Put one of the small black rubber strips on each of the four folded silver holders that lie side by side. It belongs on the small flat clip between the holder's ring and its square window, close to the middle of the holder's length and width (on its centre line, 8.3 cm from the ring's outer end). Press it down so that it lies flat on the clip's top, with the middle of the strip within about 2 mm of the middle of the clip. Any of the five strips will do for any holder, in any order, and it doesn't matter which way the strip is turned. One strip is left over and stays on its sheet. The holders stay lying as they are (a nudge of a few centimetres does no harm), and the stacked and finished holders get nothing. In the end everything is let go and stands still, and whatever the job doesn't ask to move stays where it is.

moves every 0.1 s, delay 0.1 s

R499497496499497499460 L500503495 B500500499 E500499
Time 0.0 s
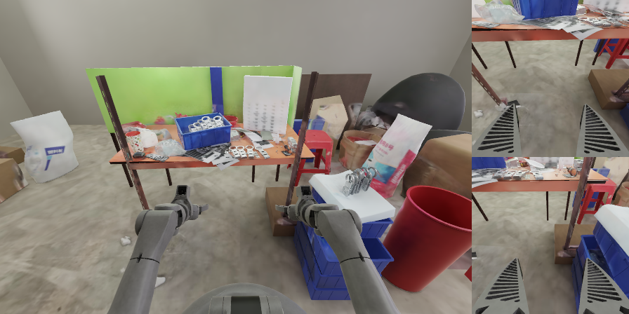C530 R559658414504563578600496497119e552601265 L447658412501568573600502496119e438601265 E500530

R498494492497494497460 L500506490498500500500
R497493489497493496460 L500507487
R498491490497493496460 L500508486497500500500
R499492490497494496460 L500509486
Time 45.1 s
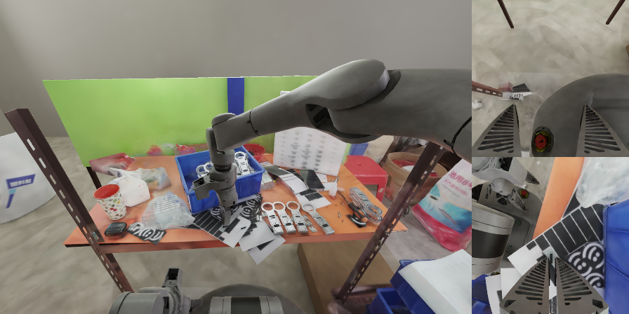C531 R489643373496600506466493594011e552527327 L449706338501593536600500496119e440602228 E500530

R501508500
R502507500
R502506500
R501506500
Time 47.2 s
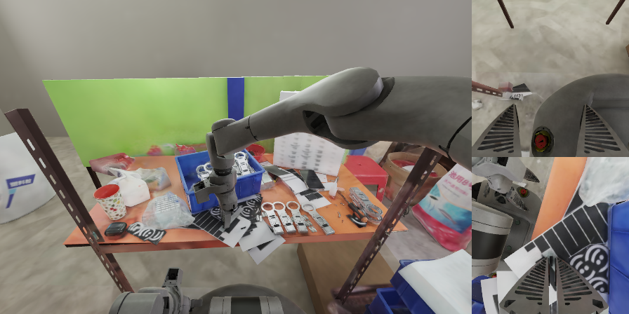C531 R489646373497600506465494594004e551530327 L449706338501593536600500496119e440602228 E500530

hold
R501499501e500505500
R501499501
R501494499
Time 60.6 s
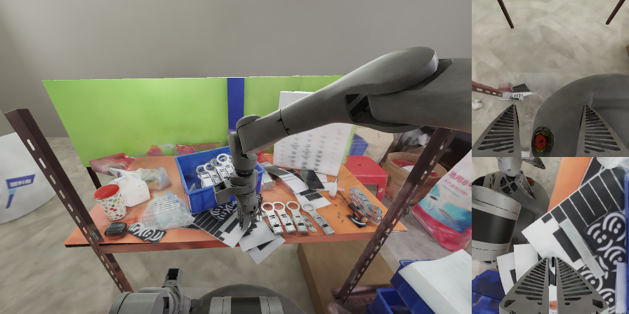C530 R505645370497600506468493595011e568524328 L449706338501593536600500496119e440602228 E500530

R499502502
R499501502
R499501502
R499500502
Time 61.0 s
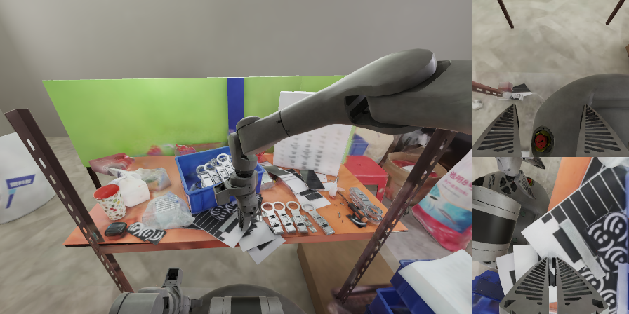C530 R505645370497600506468493595012e568524328 L449706338501593536600500496119e440602228 E500530

R499500502
R499500502
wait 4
R499501500
R499502500
R499502500
R500502500
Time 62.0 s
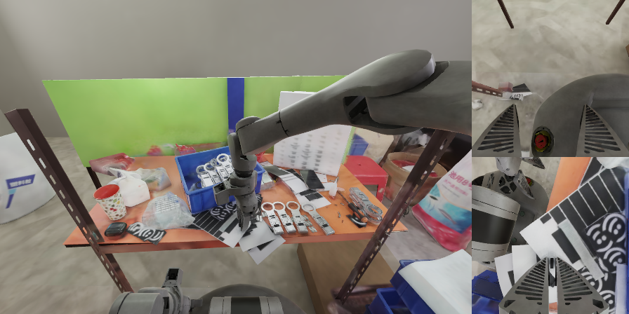C530 R504645370497600506468493595013e568525328 L449706338501593536600500496119e440602228 E500530

R500503500
R500503500
R500503499500500500487
R500503499500500500487
R500501501
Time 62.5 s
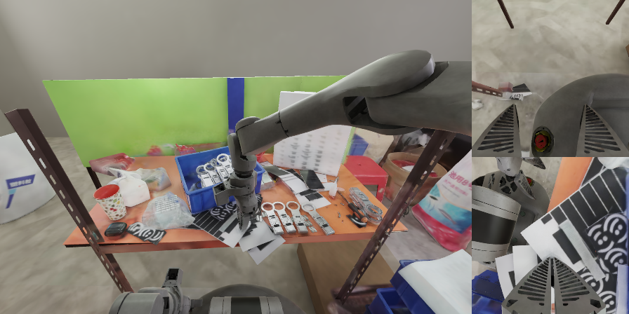C530 R504645370497600506468493594001e568525328 L449706338501593536600500496119e440602228 E500530

hold
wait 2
R500495501
R500489501
R504483502
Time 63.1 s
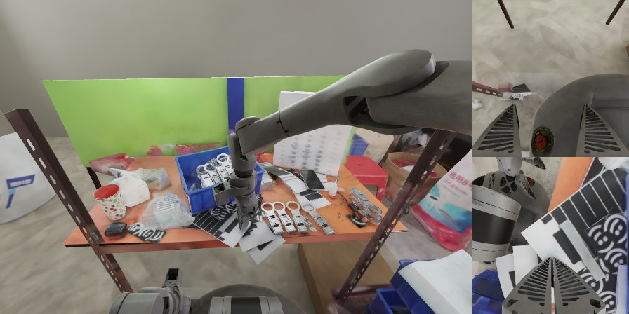C530 R504645370497600506467493594000e568524328 L449706338501593536600500496119e440602228 E500530

R507480503
R506486502
R502493501
R499498499
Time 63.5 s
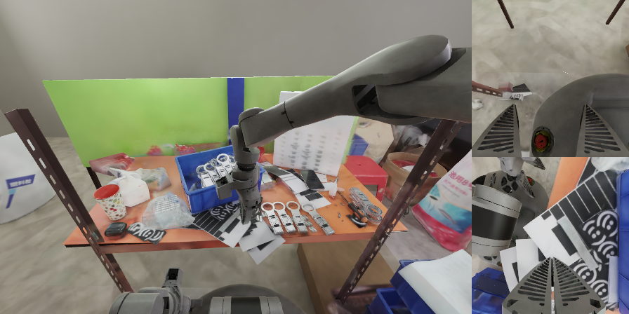C530 R507640371497600507468493594000e570520328 L449706338501593536600500496119e440602228 E500530

R499498499
R499498499
R499498499
hold
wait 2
